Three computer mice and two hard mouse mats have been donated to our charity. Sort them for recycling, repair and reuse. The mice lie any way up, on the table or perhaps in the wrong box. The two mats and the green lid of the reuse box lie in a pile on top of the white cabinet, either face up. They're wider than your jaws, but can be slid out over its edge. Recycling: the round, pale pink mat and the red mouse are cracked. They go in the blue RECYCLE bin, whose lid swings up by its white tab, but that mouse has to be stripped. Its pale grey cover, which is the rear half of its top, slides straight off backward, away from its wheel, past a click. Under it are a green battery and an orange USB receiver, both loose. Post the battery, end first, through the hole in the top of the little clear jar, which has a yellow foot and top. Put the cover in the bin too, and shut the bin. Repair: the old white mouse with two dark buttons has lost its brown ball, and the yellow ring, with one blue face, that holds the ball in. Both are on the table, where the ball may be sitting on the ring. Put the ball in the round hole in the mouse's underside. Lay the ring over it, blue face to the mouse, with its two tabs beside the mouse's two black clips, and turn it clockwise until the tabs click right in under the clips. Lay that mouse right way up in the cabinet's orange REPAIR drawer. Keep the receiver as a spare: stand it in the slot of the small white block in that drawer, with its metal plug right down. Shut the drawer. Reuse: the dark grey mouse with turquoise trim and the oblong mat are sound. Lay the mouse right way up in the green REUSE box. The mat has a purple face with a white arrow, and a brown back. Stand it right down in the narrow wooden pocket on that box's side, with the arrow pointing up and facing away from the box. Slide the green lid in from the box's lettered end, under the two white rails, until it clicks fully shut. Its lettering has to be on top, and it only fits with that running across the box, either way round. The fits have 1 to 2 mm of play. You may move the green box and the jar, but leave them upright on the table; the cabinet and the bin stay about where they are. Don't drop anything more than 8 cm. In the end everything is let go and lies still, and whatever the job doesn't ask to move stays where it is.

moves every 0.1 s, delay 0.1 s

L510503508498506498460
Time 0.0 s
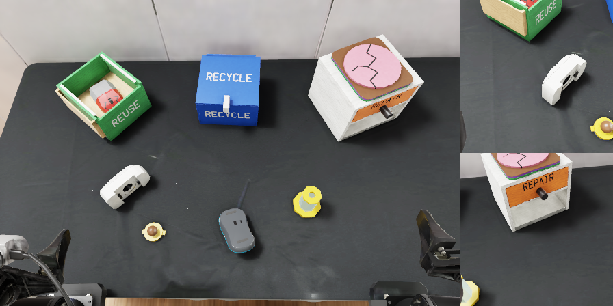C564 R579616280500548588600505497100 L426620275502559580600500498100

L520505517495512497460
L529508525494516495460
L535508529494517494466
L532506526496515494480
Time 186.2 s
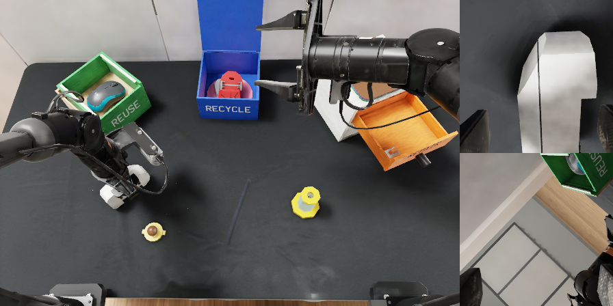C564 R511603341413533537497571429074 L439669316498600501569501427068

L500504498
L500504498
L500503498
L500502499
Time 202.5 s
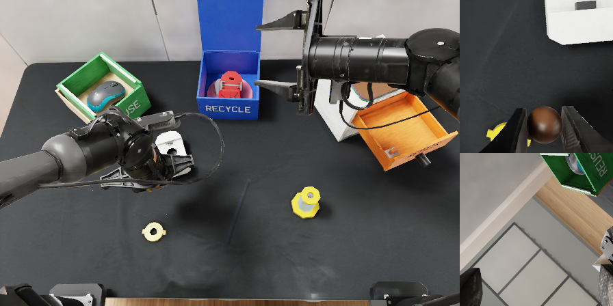C564 R511603341413533537497571429075 L462657312498600508597500525021

L505493539504500502500
L503495528503500501500
L501499523
L501502520502500501500
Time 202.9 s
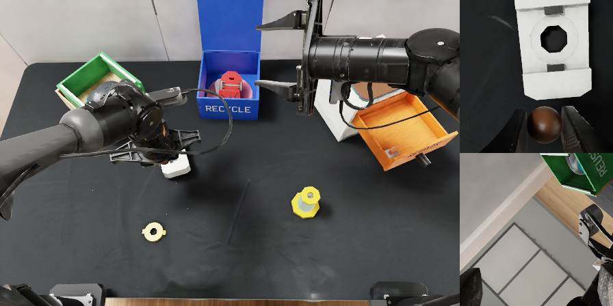C564 R511603341413533537497571429075 L464656322497599512597500525021

L501503519
L502502517
L502501515502500500500
L502500514
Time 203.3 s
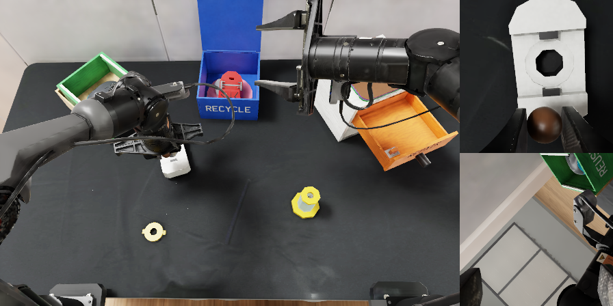C564 R511603341413533537497571429075 L464658327495599512597502526021

L501499513
L502499513503500499500
L502498513503500499500
L502498512503500499500
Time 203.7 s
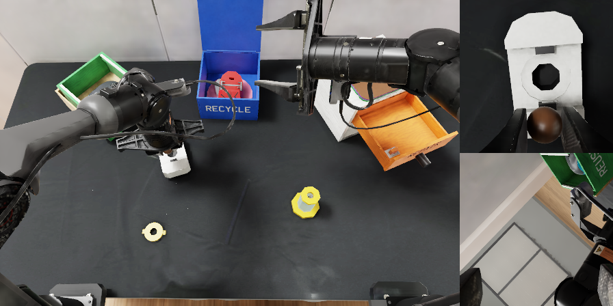C564 R511603341413533537497571429075 L464660330495599513597502526021

L502497510
L501497507
L501496506
L501496505
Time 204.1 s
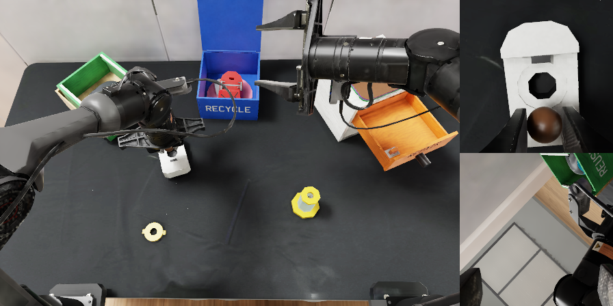C564 R511603341413533537497571429075 L464660331495599513597501526021

L501496505
L501496505
L501496504
L500498503
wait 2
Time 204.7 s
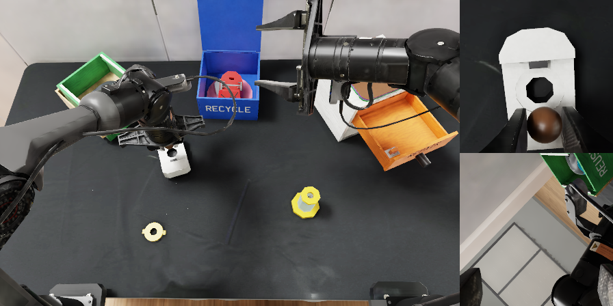C564 R511603341413533537497571429075 L464659333496599515597500526021

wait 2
L500508501
L499515502
L498519502
L497520500
